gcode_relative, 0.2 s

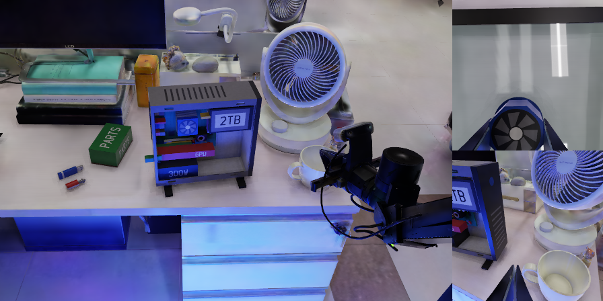R 407 -207 176, 83 52 -18, 53 -85 1, 0. L 425 670 51, 35 4 -93, 15 -99 1, 44. Camera -246 -40 699, 77 4 -64, 9 -99 5

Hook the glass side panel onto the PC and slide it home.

T2 G91 G1 X-11.3 Y-24.6 Z9.4 A2.3 B-2.2 C-1.6 S0.0
